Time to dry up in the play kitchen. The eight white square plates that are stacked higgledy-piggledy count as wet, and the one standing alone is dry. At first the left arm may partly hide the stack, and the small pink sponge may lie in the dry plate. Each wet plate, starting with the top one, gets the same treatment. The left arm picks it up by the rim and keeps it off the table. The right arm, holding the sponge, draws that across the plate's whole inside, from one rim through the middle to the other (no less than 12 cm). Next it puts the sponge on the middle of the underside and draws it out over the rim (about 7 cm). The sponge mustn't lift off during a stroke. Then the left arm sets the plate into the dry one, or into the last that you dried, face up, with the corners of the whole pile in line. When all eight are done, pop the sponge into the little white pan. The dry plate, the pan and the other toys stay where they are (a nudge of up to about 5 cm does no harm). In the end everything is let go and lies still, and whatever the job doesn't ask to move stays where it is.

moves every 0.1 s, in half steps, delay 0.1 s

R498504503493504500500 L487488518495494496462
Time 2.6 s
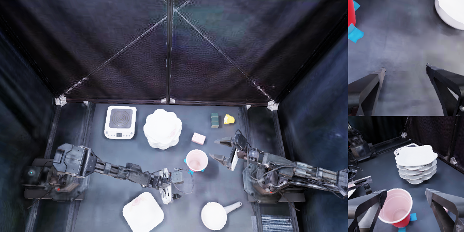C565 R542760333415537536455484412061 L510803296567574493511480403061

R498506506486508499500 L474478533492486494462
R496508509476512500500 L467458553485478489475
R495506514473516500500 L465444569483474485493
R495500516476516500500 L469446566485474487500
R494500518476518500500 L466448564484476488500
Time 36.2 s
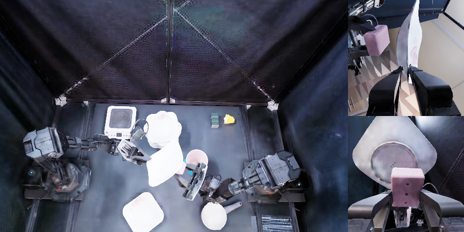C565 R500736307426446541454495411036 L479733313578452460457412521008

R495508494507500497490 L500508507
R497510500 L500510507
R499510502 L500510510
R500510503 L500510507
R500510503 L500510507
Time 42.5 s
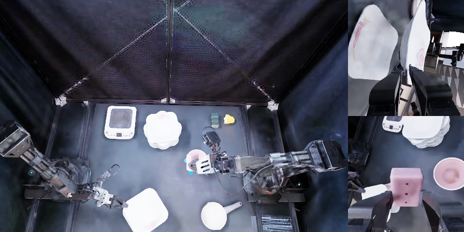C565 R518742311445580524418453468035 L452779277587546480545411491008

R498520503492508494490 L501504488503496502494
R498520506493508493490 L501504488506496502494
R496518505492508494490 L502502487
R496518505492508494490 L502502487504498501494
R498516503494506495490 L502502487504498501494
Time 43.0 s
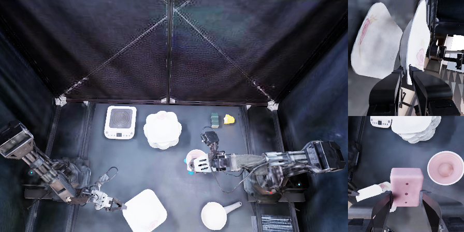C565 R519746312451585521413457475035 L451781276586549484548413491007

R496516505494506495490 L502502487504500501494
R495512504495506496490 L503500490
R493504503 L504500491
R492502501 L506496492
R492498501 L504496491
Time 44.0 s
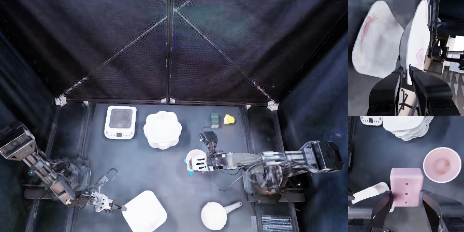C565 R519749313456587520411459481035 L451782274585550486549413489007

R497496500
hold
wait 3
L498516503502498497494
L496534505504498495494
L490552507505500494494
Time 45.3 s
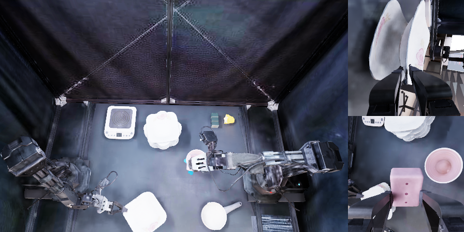C565 R518749313455587520411458481035 L450792274588546486544411487007

L490528510
L491526513
L492522511
L492522511
L491520513
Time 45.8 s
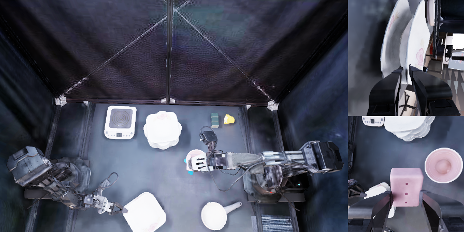C565 R518749313455587520411458481035 L450797274588545486544411487007

L491518513
L491512513
L491510513
L491508513
L491508513
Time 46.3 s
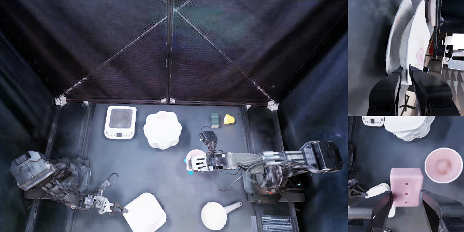C565 R518749313455587520411458481035 L450798274588545486543411487007

L489508515
L489506515
L492506511
L495502506
hold
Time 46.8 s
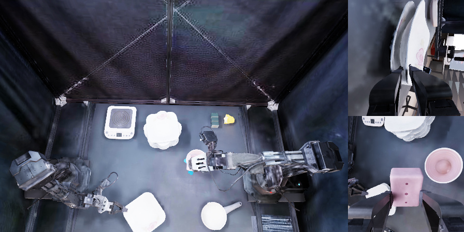C565 R518749313455587520411458481035 L449799275588546487544411486007

hold
hold
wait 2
R502508501498502496490 L502496501498500499514
R503516502493506493490 L503494500498500499508
R505522506490508490490 L493498503500500500505
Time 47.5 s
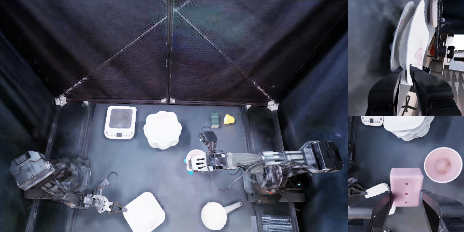C565 R519750313456588520410460481035 L449799275588546486544411487013

R506526509488512489490 L484502505
R506530509488514486490 L471502506
R509532509485514484490 L463502507
R509534509483516483490 L461492509
R510536510484518481490 L465480511
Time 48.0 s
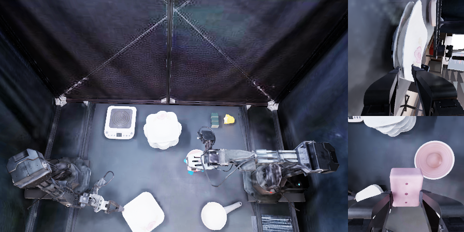C565 R520756314468594514405468493035 L445798276588545486543411487015

R510536507484516481490 L476472527502494501508
R510534507484516481490 L487470538499490502508
R508528506487512483490 L506480559499482502505
R506522505489512487490 L520492571498476499500
R505516504491510491490 L526500576500474500500
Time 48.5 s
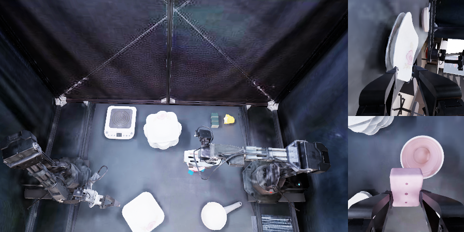C565 R522764316483598507402482506035 L442791283590543491542410492022

R503512502493508493490 L530500578500474500500
R503510502495506494490 L532500578498474499500
R503508502495506494490 L532500582498472499500
R500504503495504496490 L520504557500480500500
L520500554499482502500
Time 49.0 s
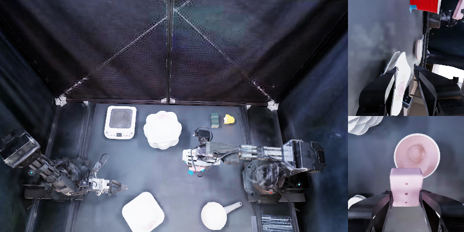C565 R523767316489599503401489511035 L449789299591540509540408503022

L526494559499480502500
L532488578497474500500
L527488552498482499500
L528484550498482499500
L533480554498480499500
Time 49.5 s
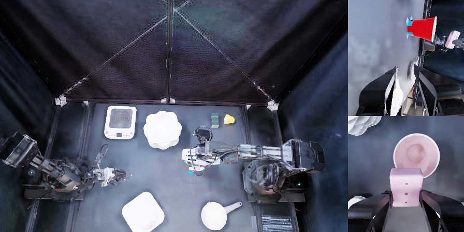C565 R523767317489599502401489512035 L453787312589540522538408511022

L538476574497474498500
L530482554498482499500
L531480552498482499500
L535478557500480497500
L539474575498476496500
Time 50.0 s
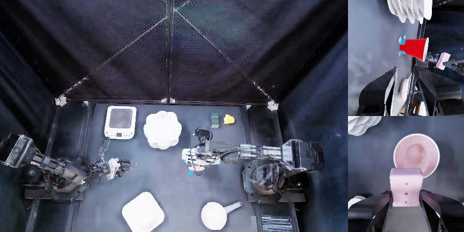C565 R523767317489599502401489512035 L459783324585539534534408519022

L530484557498482499500
L530484554498482499500
L531484552498484499500
L530482557498482499500
L525486550498484499500
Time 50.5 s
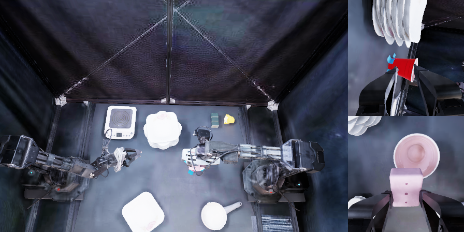C565 R523767317489599502401489512035 L464779337580537546528408526022

L523490536500488500500
L519492531499490502500
L517492527499492502500
L516494526499494502500
L515494523500494500500
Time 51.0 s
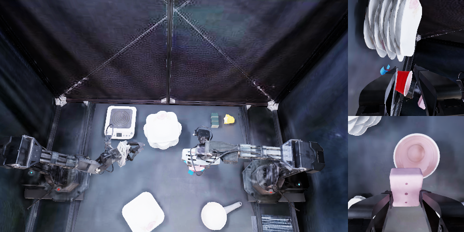C565 R523767317489599502401489512035 L467777344576538552526408529022

L516492519
L516492519500494500500
L514492522500494500500
L513496517
L511498513
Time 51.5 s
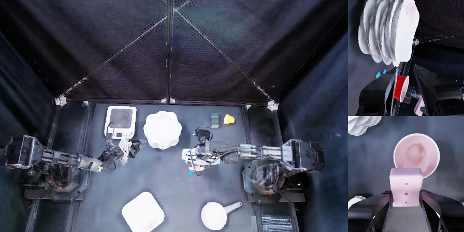C565 R523767317489599502401489512035 L468775347575537555524408530022

L510498507
L510498507
L508498506
L508498506
L508496503
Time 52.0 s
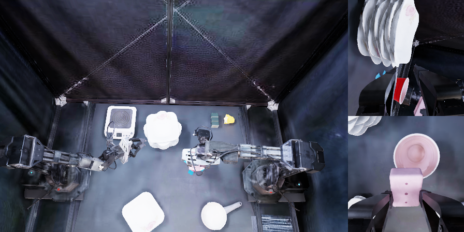C565 R523767317489599502401489512035 L469775348574538555524408530022

L504500501
hold
hold
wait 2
L504510505
L509524509500502497500
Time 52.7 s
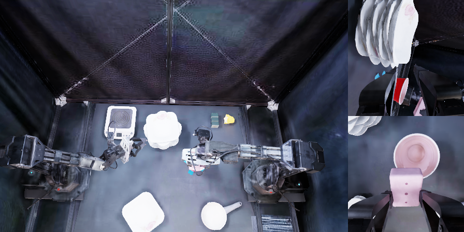C565 R523767317489599502401489512035 L470775348574538555524408530022

L515534513499502494500
L515536513501504496500
L509530509
L514520508
L515514511
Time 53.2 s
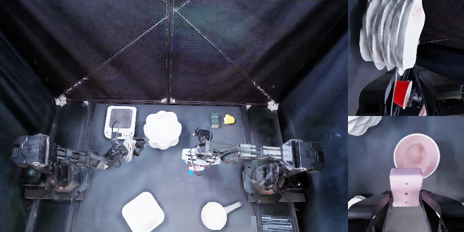C565 R523767317489599502401489512035 L473782351576536554523407530022

L513508509498502499500
L511504508
L511504508
L511504508
L511504508
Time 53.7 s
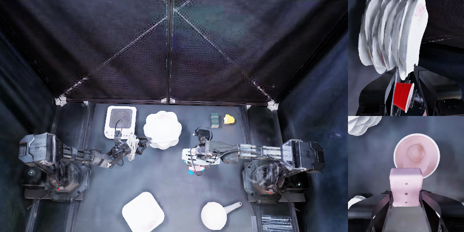C565 R523767317489599502401489512035 L476784353577536553523407530023

L511502508
L506502505
hold
L500500500500498497493
L498504499498500499493
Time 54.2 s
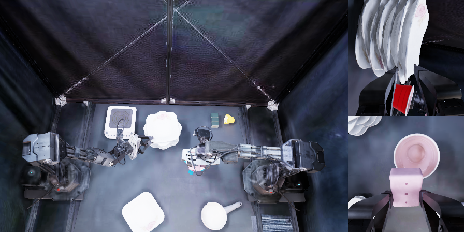C565 R523767317489599502401489512035 L477785354577536553523407530021

L497502498498500499481
L498502499498500499484
L496502499498498499494
L496502499500498500494
L496502499500498500494
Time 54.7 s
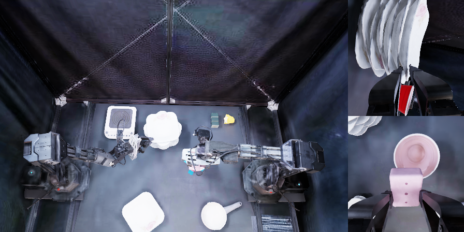C565 R523767317489599502401489512035 L478785354577536553523407530008

L496502499
hold
hold
L497490500
L498476499
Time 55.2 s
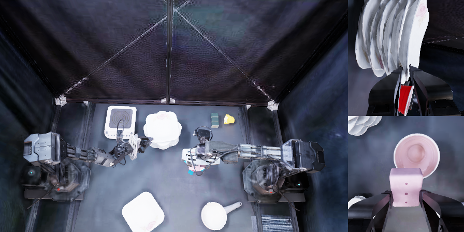C565 R523767317489599502401489512035 L477785354577536553523407530008

L500448500500502500494
L504426498501506498494
L510420497508516499494
L513422499514524498494
L514434501520530502494
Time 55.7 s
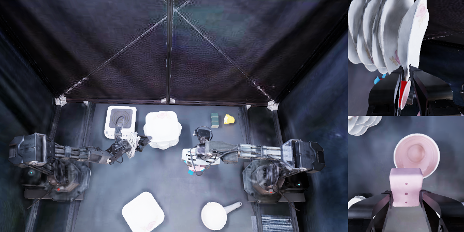C565 R523767317489599502401489512035 L477777353578538549528408527008

L516444499524534505494
L515448496525536506494
L514448498528538506494
R494488518502494497490 L513450499530538507494
R487476538505490494490 L512452501530536507494
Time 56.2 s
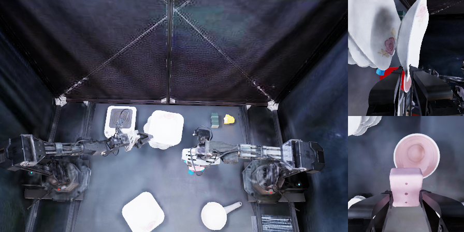C565 R523767317489599502401489512035 L478770351587538533538408506008

R480466557507486490490 L510454500530532507494
R479460569508484489490 L510456500528530506494
R479460569507484487490 L509456501525526503494
R474462570505484489490 L509456504525528503494
R471466568505484489490 L509454504525528503494
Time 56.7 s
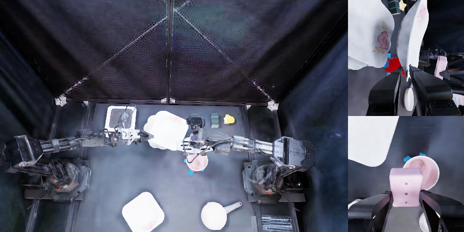C565 R519759329496600506400496499035 L479766350590540518543411484008

R473472557506488492490 L508454506523524502494
R467486538505492494490 L508458506522522501494
R462498522504494498490 L508460506519520501494
R465506514 L507460507517516500494
R470504510501498498490 L506466509514512501494
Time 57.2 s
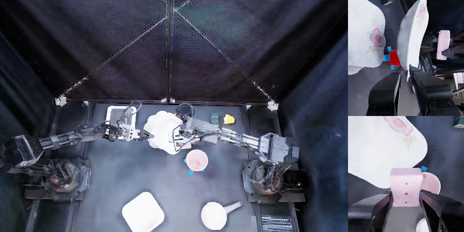C565 R512755338500600509400501491035 L480763349590543505542416465008

R481502506 L507468510511506498494
R485502504 L506470512510504497494
R484504501 L506470512508504496494
R481504499 L505470514507504497494
R482504497 L507472515507502497494
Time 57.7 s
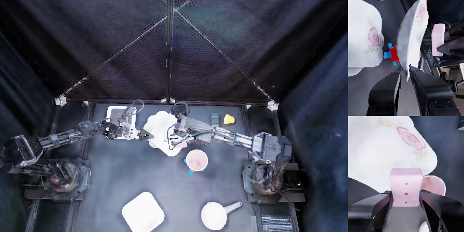C565 R508756339501600509400502491035 L479762348589545500541419458008

R481506496 L507472515507502497494
R485502494 L508474513505502496494
R489500495 L507474515505500496494
R494498495 L507476515504496495494
R496498495 L507476515502496494494
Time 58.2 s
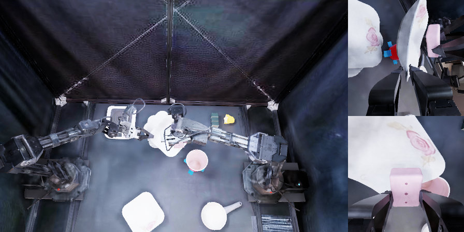C565 R506758339501600509401502490035 L479761348589546498540421454008

R497498498 L508476516502496494494
R498498496 L506482512
L504490508
L502496504
L502496501
